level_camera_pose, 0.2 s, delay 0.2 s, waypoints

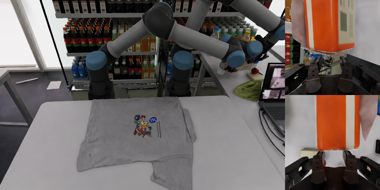R 738 596 1084, -24 94 23, -28 -29 91, 40. L 546 609 1021, -3 74 68, 20 67 -72, 40. Camera 738, 1 65 76, 100 -1 0
R684649521476594523472471591040 L636652505497574568520567428040

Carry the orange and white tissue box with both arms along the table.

R683649527474594522471470591040 L636651512496573568523567429040
